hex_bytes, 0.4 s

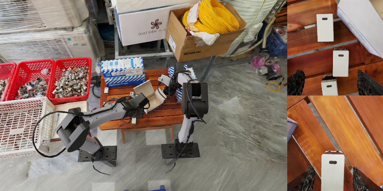R 142 949 548, -33 93 18, 47 0 88, 45. L -57 908 383, 6 93 36, 99 0 -16, 61. Camera 983, -1 88 48, 100 1 0

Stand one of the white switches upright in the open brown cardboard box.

7FE8058008177FD7DBD7F8008008008008008005C4
